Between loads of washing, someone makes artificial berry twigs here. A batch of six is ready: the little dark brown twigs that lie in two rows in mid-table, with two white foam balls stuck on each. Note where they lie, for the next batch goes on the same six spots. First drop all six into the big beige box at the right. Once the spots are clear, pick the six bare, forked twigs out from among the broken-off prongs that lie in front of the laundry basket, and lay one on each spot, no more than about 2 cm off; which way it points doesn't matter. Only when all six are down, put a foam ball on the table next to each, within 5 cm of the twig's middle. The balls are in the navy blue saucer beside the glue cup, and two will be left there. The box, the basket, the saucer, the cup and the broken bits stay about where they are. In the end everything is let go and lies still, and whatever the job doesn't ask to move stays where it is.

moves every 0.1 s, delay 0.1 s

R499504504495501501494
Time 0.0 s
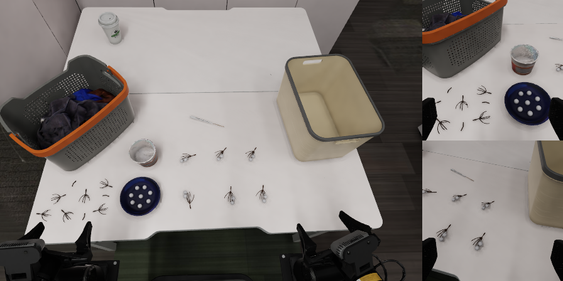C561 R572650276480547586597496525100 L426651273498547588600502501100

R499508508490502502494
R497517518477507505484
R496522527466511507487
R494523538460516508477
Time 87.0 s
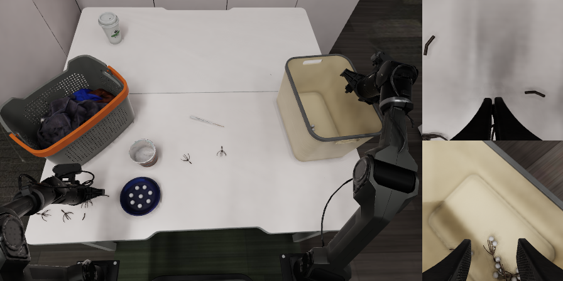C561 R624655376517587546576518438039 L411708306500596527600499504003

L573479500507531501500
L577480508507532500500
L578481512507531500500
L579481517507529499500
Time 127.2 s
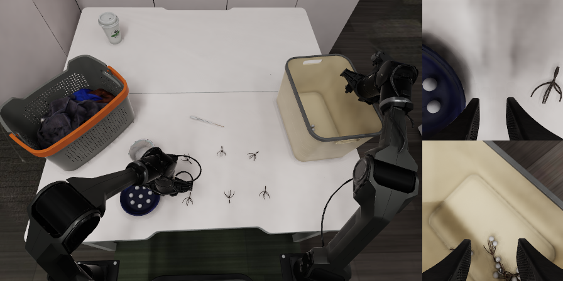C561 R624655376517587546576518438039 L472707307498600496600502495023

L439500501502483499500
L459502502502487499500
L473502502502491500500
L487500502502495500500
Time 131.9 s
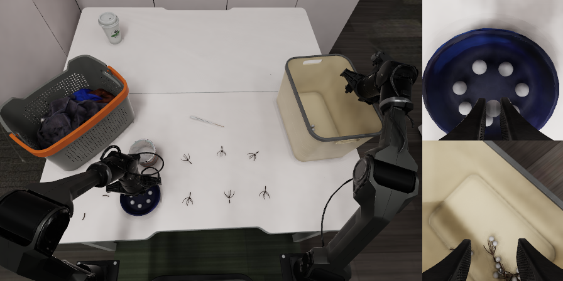C561 R624655376517587546576518438039 L451708308500600498599501517013

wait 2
L505497504500503500500
L511495509500505500500
L527493520500513500500
L541494529499520500500
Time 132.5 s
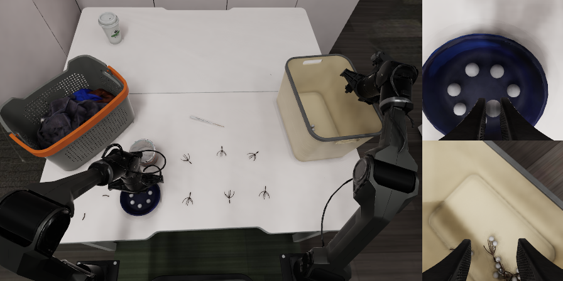C561 R624655376517587546576518438039 L454706310500600499599500514013

L552498536498527501500
L558502539498531501500
L559507539498530501500
L558511539498529501500
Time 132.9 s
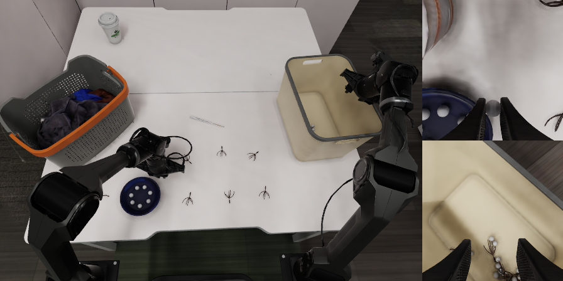C561 R624655376517587546576518438039 L472704324500600500599500485013

L548519532498522502500
L537525524498517502500
L520527512498509502500
L508525505498505501500
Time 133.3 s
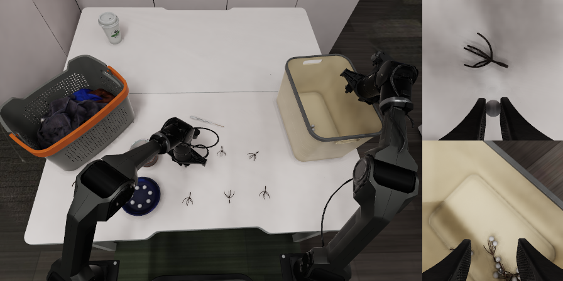C561 R624655376517587546576518438039 L488709335500600499593500462013

L501520501
L500516502
L500512502
L500510502
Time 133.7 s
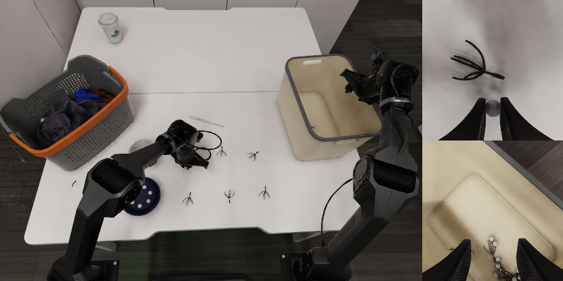C561 R624655376517587546576518438039 L489714335498600496592500460013

L500508502
L500507502
L499507501500500500516
L499507501500500500516
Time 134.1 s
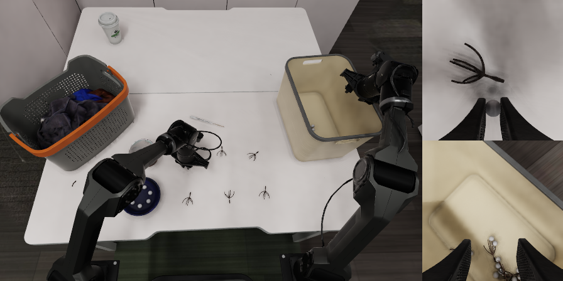C561 R624655376517587546576518438039 L489715335499600497592500460016

L499505501500500500509
L499504500
L499502500
hold
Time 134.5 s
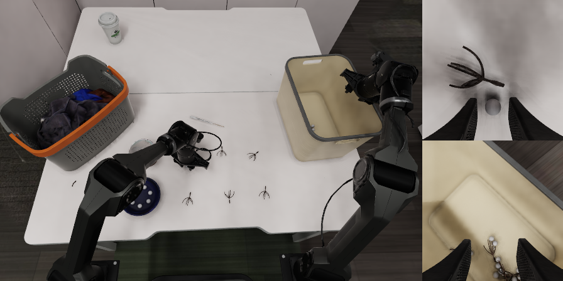C561 R624655376517587546576518438039 L489716335499600497591500459028

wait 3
L500491500
L500483500
L492474492500501500500
L485465485500502500500
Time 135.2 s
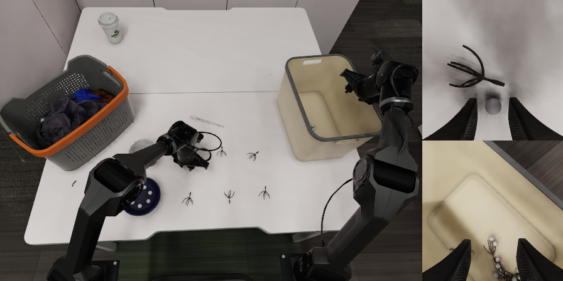C561 R624655376517587546576518438039 L489715335498600497591500459028

L468469468501504500500
L453477454500505500500
L444488446501505500500
L444494446502504498500
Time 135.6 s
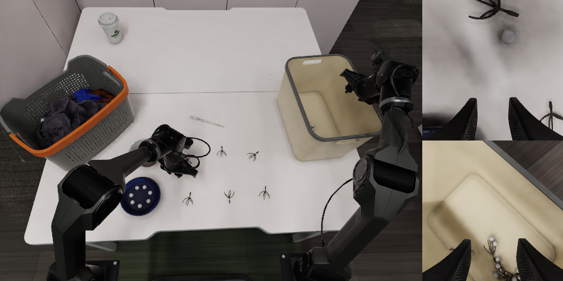C561 R624655376517587546576518438039 L477706322497600495589500455028

L451499453503503498500
L458502460503501498500
L472503474503499498500
L483503484502498499500
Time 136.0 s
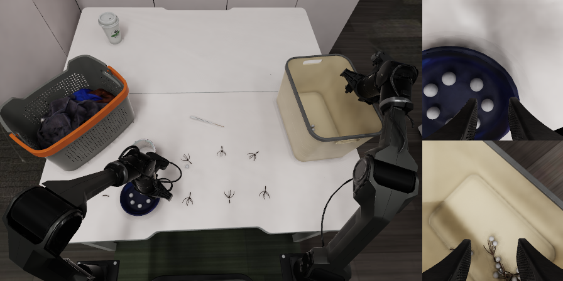C561 R624655376517587546576518438039 L460707305498600495588500453028

L493500494
L498498499
L500497502
L500497502
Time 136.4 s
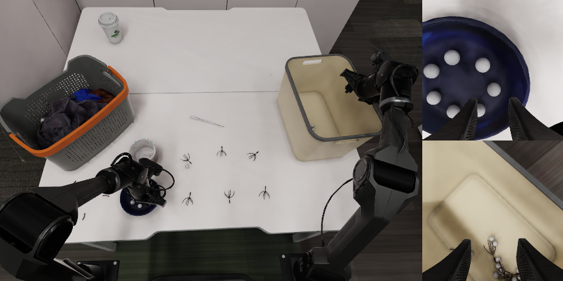C561 R624655376517587546576518438039 L457708302498600496589500454028

L501497502
L500498501
L500499501
hold
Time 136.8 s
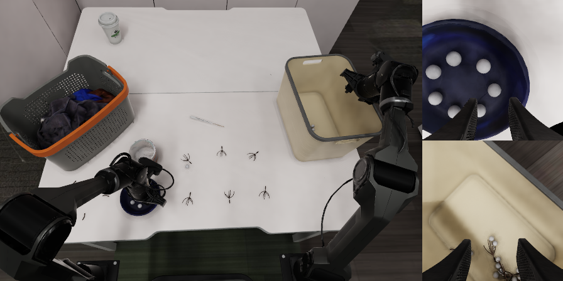C561 R624655376517587546576518438039 L457707302499600497589500454028

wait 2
L500506500
L500512500
L500518499
L499522498
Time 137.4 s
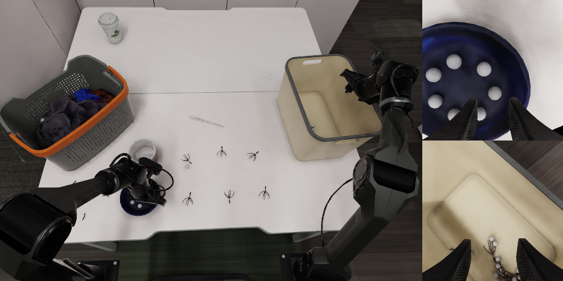C561 R624655376517587546576518438039 L458708303499600498589500454028

L499519498
L499515498
L500511498
L500508498
